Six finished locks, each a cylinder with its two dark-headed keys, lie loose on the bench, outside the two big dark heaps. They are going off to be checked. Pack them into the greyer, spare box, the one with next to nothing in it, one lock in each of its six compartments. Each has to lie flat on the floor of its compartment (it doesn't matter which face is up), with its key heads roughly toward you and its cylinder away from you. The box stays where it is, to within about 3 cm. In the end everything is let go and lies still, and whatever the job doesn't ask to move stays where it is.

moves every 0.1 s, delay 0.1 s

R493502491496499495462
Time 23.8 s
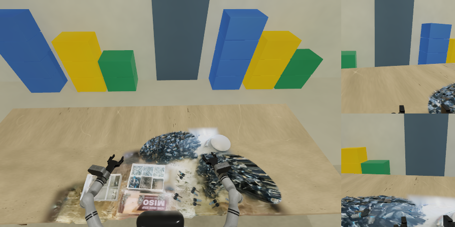C547 R569765397471527592596502529063e574753271 L410763391525526593597496475063e417753270

R486503481491498491462
R483506474489497488474
R484507473489498488493
R482508472489497488500e510496494
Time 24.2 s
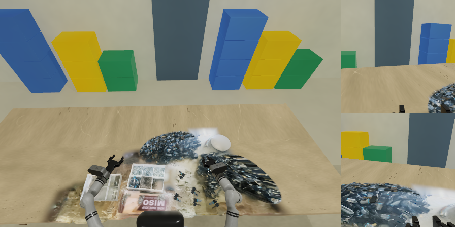C547 R563766389472540587595495532026e575752269 L410763391525526593597496475063e417753270

R482507472489497488500e514494498
R485507472488496487500
R484506473488496488500
R479503475489495489500
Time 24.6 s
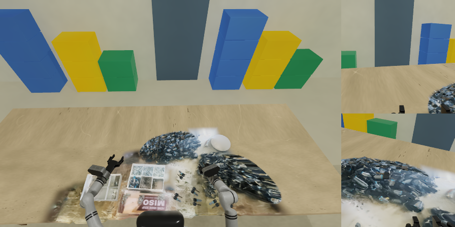C547 R555769376477560576591485539026e579750271 L410763391525526593597496475063e417753270

R478503475489494489500
R478503476488493488500
R477502477487493488500
R477501477488493489500
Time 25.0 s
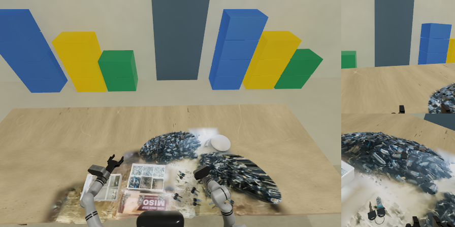C547 R547771366482574564586480548026e580747281 L410763391525526593597496475063e417753270

R477500477489492490500
R478501476489493491500
R478501475489493492500
R478502473489493493500e492480531
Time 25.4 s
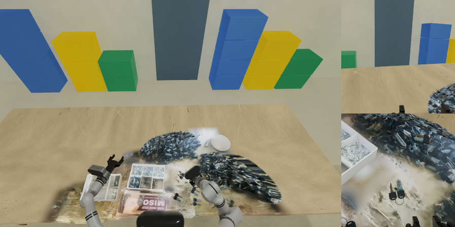C547 R539772356488586549578478558026e576741297 L410763391525526593597496475063e417753270

R479502472490493493500e493479528
R483502473490492493500
R482502472490493494500
R482503472490493494500e495473525
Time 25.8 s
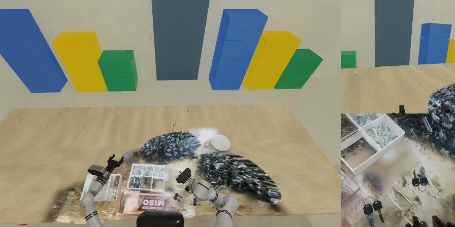C547 R530774342493594533570482569026e571733308 L410763391525526593597496475063e417753270

R483504473490492493500
R483509475489492494500
R483512477489492495500
R489508485493495497500e495487510
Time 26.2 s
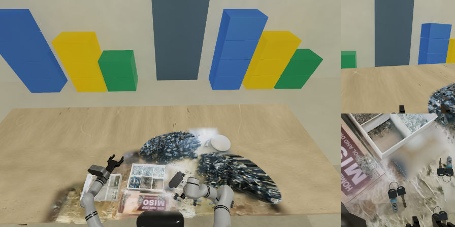C547 R524778332499598517561487578026e567726315 L410763391525526593597496475063e417753270

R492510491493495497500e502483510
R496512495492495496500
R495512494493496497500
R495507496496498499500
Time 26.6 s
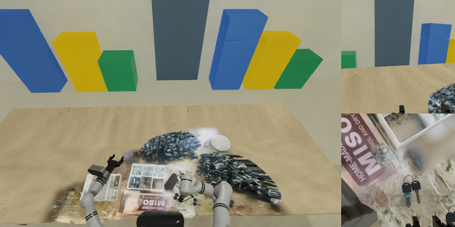C547 R522783328503600507556492582026e566722318 L410763391525526593597496475063e417753270

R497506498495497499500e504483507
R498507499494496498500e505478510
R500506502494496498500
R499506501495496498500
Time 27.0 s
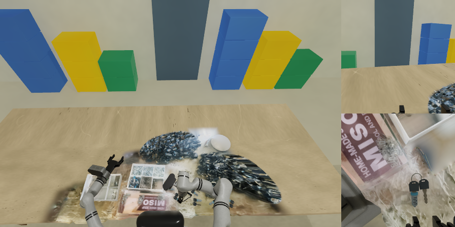C547 R522786327505600500552497585026e566719319 L410763391525526593597496475063e417753270

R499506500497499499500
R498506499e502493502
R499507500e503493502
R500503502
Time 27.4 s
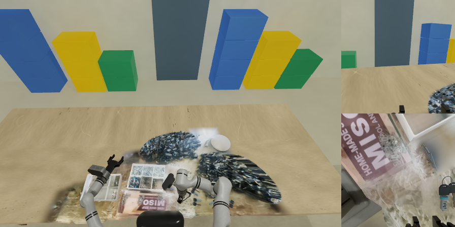C547 R522789327506600496551500586026e566717320 L410763391525526593597496475063e417753270

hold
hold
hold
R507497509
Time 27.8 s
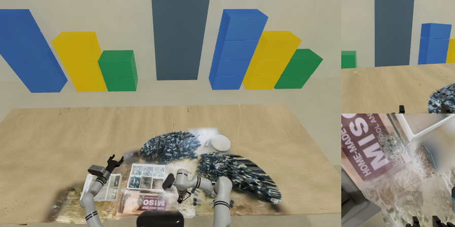C547 R522789327506600496551500586026e566716320 L410763391525526593597496475063e417753270

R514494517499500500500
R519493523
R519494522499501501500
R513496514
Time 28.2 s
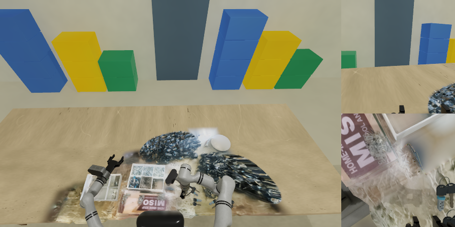C547 R528786336506600496550501587026e569714320 L410763391525526593597496475063e417753270

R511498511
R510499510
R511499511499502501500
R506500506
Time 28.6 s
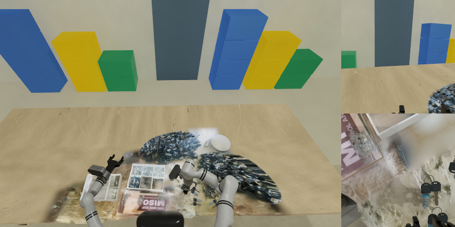C547 R531786340506600495550501587026e572712320 L410763391525526593597496475063e417753270

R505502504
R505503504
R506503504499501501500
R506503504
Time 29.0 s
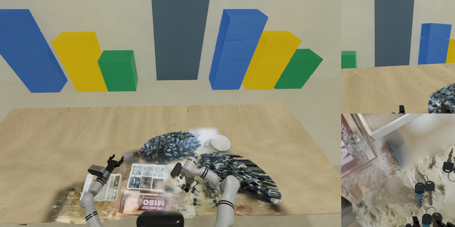C547 R533786343505600495550502586026e573711320 L410763391525526593597496475063e417753270

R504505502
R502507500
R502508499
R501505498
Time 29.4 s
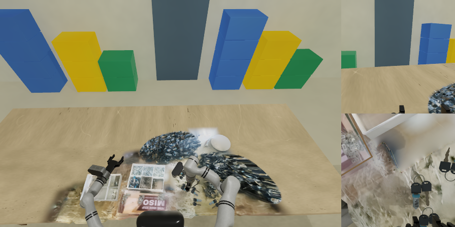C547 R534787344504600495551502586026e573711320 L410763391525526593597496475063e417753270

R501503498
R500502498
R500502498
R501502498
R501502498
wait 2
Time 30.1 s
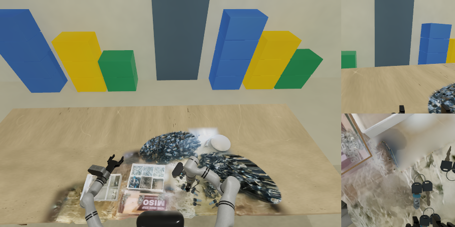C547 R534788344504600494551503586026e573712320 L410763391525526593597496475063e417753270

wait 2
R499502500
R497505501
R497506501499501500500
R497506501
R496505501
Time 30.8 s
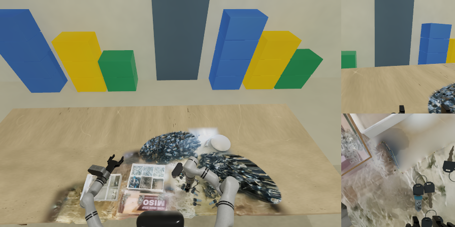C547 R534791344504600493552504585026e572713320 L410763391525526593597496475063e417753270

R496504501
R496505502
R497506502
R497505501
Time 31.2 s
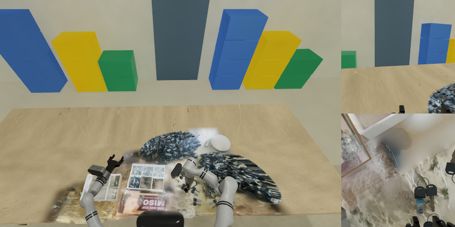C547 R533793344504600493552504585026e571714320 L410763391525526593597496475063e417753270

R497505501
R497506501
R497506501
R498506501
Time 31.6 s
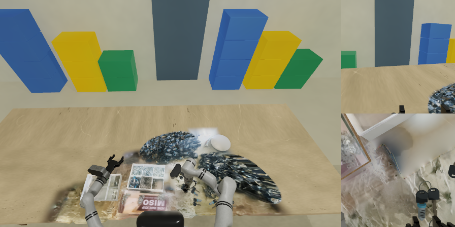C547 R531795344504600493552504585026e570716319 L410763391525526593597496475063e417753270

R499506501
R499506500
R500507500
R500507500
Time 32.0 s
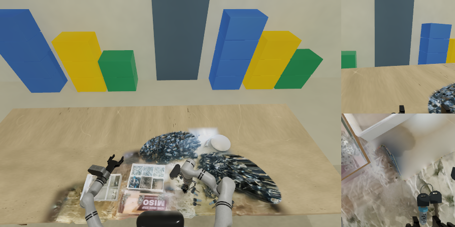C547 R531798344504600493552504585026e570717319 L410763391525526593597496475063e417753270

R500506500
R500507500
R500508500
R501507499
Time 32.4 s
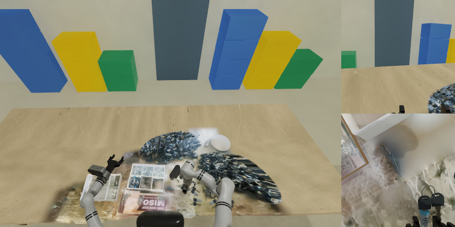C547 R531801344504600493552503585026e569718319 L410763391525526593597496475063e417753270

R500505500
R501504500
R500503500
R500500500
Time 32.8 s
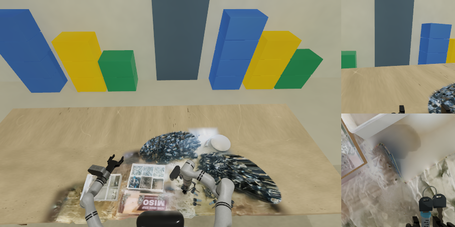C547 R531802344504600493552504585026e569719319 L410763391525526593597496475063e417753270

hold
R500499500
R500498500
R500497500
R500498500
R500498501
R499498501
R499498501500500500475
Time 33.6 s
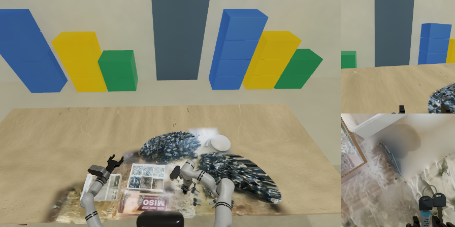C547 R531802344504600493552504585025e569719319 L410763391525526593597496475063e417753270

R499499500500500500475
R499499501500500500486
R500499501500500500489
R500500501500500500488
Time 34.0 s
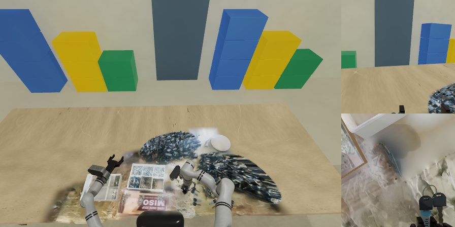C547 R531801344504600493552504585013e569718319 L410763391525526593597496475063e417753270

R500500500500500500488
hold
R500491500500499500490 L500500500506506522500
R499482500501498500490 L500500500513512543500
R497475500501496500490 L499499500515514549500
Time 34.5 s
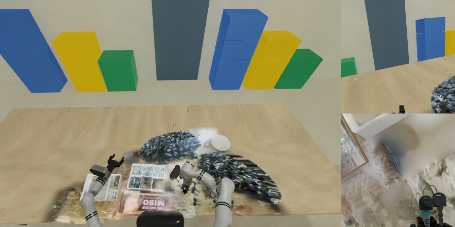C547 R531799344504600493551504586013e569717319 L410764391525526593593520469063e416753269

R495474498500494500490 L497500500514514549500e482495490
R489476496500493500490 L498501500514513550500e481495490
R485478494500492500490 L496501499515513551500
R481483492500492500490 L497501494507510536463
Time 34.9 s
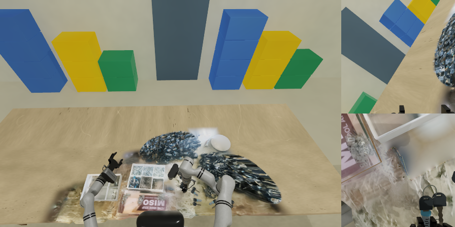C547 R528789343505600494544504590013e568713321 L410764391525526593545582465063e410752266

R478487490500493500490 L497501489498506521463
R475491488500492500490 L498502485495506519474
R474493489500492501490 L497504483495507520492
R474496488500492500490 L497504482496507519500
